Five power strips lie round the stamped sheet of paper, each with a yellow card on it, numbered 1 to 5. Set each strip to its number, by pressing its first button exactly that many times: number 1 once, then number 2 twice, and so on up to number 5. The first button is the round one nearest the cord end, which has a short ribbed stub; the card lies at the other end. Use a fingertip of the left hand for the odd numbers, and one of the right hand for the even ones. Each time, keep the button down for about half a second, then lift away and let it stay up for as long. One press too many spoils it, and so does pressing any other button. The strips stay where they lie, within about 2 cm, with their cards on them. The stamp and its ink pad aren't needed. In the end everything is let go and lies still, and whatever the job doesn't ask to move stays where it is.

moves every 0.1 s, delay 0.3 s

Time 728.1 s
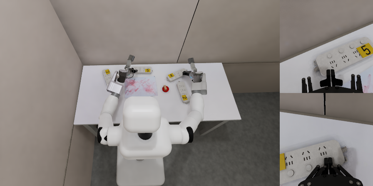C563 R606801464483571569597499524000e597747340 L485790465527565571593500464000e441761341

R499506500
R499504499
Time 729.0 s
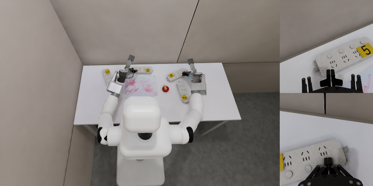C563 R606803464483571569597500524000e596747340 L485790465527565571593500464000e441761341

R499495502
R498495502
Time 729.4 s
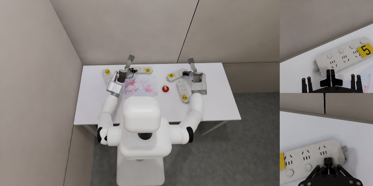C563 R606802464483571568597500524000e597747340 L485790465527565571593500464000e440761341

R500498501
hold
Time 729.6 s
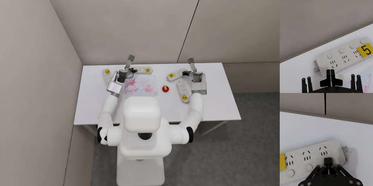C563 R605801464483571569597500524000e597747340 L485790465527565571593500464000e440761341

hold
hold
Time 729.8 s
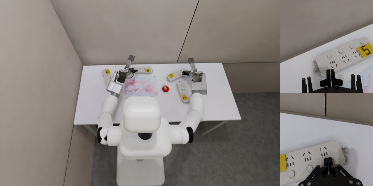C563 R605801465483570569597500525000e597747340 L485790465527565571593500464000e440761341

L506504513
L511509527
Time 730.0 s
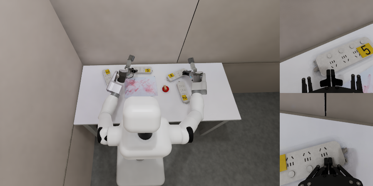C563 R605801465483570569597500525000e597747340 L485790465527565571593500464000e440760342

L515514533
L514518533
L510520522
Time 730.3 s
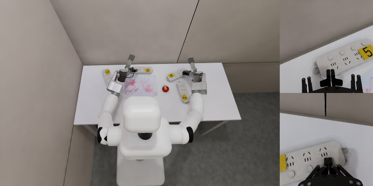C563 R605801465483570569597500525000e597747340 L486792469527564572593500464000e442759344

L505519511
L501512504
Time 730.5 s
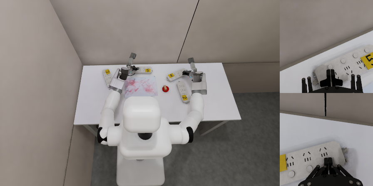C563 R605801465483570569597500525000e597747340 L489794476528564572593500464000e446755349

L501505501
L502499500
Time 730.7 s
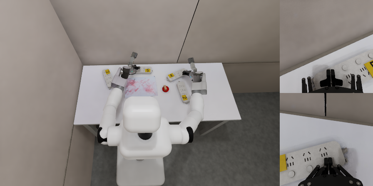C563 R605801465483570569597500525000e597747340 L491798479528564572593500464000e450751353

L502499500
hold
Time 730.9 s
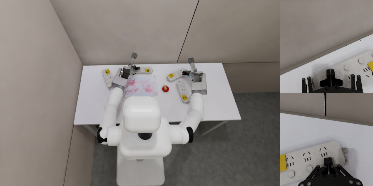C563 R605801465483570569597500525000e597747340 L490800480527565571593500465000e451750354

hold
hold
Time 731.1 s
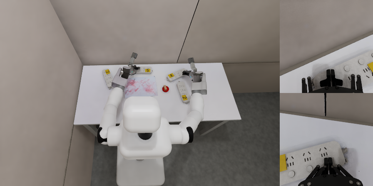C563 R605801465483570569597500525000e597747340 L491800480527565571593500464000e451750354

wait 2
R500495500 L501505499
R500491500 L501510499
R501478498 L500513499
R501469496 L499514498
R502459493501500500540 L499509498
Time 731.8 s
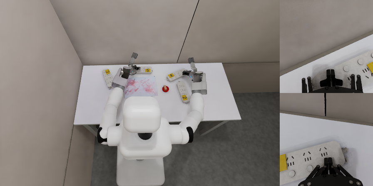C563 R605800464483571569597500524000e597747340 L491801480527564572593500464000e452750354

R501457489500500500540 L499505498
R502459487501499499540 L499505498
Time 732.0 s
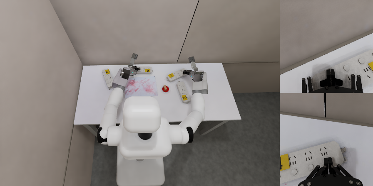C563 R605797464483571568597500524000e598746339 L491803480527564571593500464000e452750354

R502464488501499499540 L499505498
R502477490500500500531 L499497498
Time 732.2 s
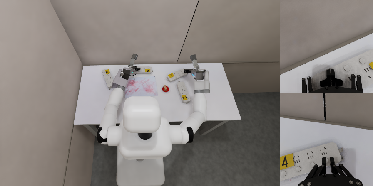C563 R606787462483571568597500524018e601745337 L491803480528564572593500464000e452750354

R500485494501500500518 L500488499
R499494497500500500505 L500488500e490497501
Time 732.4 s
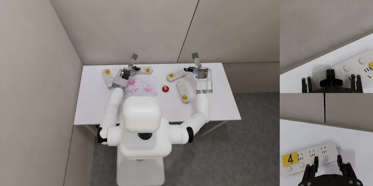C563 R607779459483571569597500524048e604744335 L491803480528564572593500464000e452750354

R500498500 L500492502e491497502
L497501502
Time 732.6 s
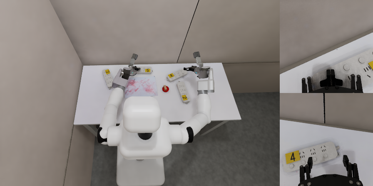C563 R607775457483571569597500524069e606743333 L491803480527565571593500464000e452750354

L499506501
L499510500
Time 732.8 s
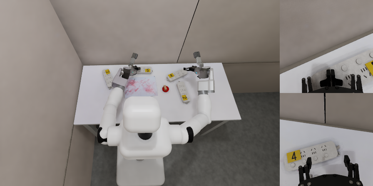C563 R607774457483571569597500524072e606743333 L492801480528565571593499464000e451750354

L500511499
L500507499
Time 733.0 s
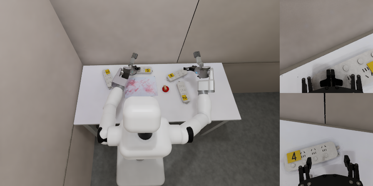C563 R607774457483571569597500524072e606743333 L491801480527565571593500464000e450749354

Re504497498 L500505498
Re504497498 L500505498
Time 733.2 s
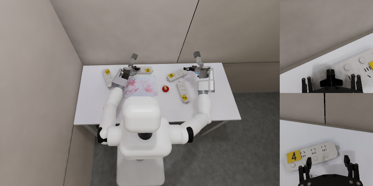C563 R607774457483571569597500524072e606743333 L491803480527564572593500464000e450749354

R502500499 L500505498
L500496498
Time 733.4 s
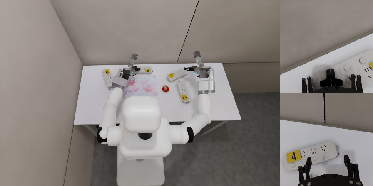C563 R607774457483571569597500524072e606743333 L491803480528564572593500464000e451749354

L500488499
L499488500
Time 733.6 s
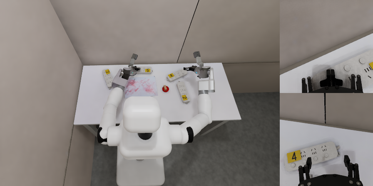C563 R607774457483571569597500524072e607742333 L491803480528564572593500464000e451749354

L499492502
L499501502
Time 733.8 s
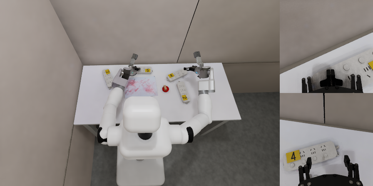C563 R608774457483571569597500524072e607742333 L491803480527565571593500464000e450749354

L499507501
L500510500e497498501
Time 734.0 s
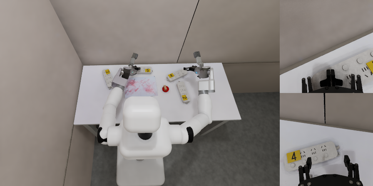C563 R607774457483571569597500524072e607742333 L492801480527565571593500464000e450749354

L500510499e497498501
L497507500
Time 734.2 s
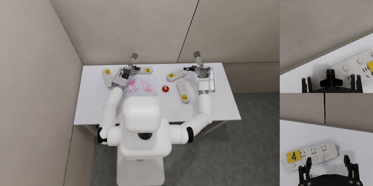C563 R607774457483571569597500524072e607742333 L491802480527565571593500464000e450749354

L496505499
L497505498
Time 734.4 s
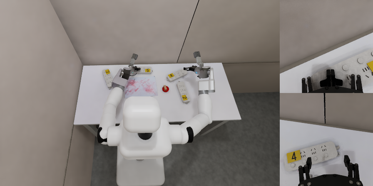C563 R607774457483571569597500524072e607742333 L492803480528564571593499464000e450749355

L497505498
L497496499
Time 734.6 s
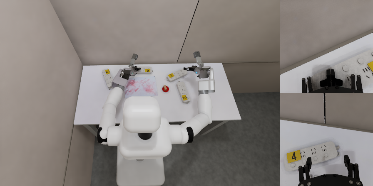C563 R607774457483571569597500524072e607742333 L492803480528564572593500464000e450748355

L497488499
L499488501
L501490502
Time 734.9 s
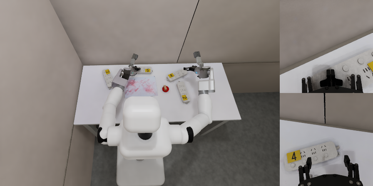C563 R607774457483571569597500524072e607742333 L492803480528564572593500464000e450748355

Re504495498 L501499501
Re505495498 L500504502
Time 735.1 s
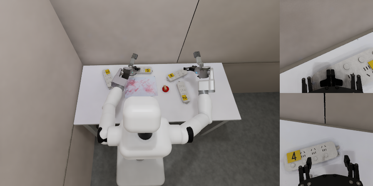C563 R607774457483571569597500524072e607742333 L491802480527565571593500464000e449748355

L500509501
L501510500
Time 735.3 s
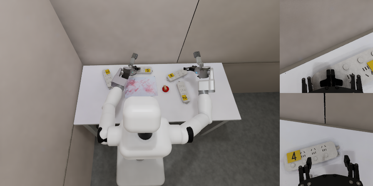C563 R607774457483571569597500524072e608742333 L491801480527565571593500464000e449748355

L501506499
L500505498
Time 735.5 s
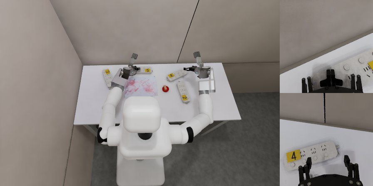C563 R608774457484571568597499524072e608741332 L491803480527565571593500464000e449748355

L500505498
L500504498
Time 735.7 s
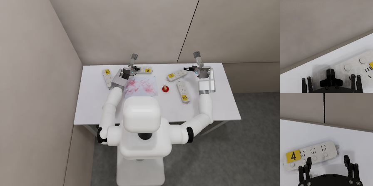C563 R607774457484571569597499524072e608741332 L491803480527564572593500464000e449748355

L500496498
L500488499
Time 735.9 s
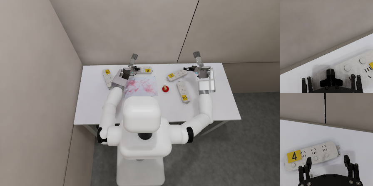C563 R607774457483571569597500524072e608741332 L491803480528564572593500464000e450748355

L500488500
L501490502
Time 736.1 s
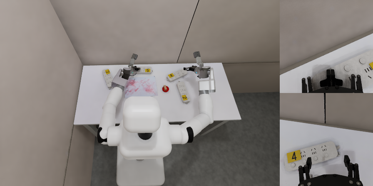C563 R607774457483571569597500524072e608741332 L491803480527564572593500464000e449748355

L501499502
L500505502e498497502
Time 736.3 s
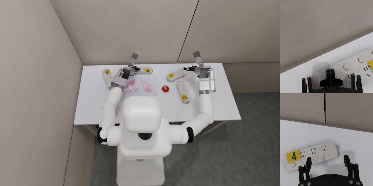C563 R607774457483571569597500524072e608741332 L491802480527565571593500464000e449748355

L501509500e498498502
L498508501
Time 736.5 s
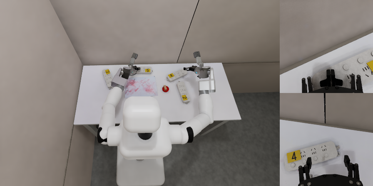C563 R607774457483571569597500524072e608741332 L491801480527565571593500464000e448748355

Re504496499 L498505500
Re504496499 L498505499
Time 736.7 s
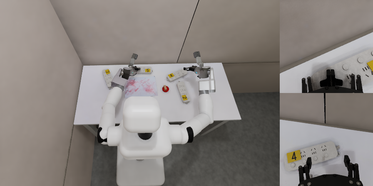C563 R607774457483571569597500524072e608741332 L492803480528565571593499464000e448748355

L499505498
L499505498
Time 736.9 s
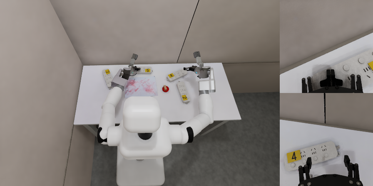C563 R607774457483571569597500524072e609741332 L492803480528564572593500464000e448748355

L498496499
L499488499
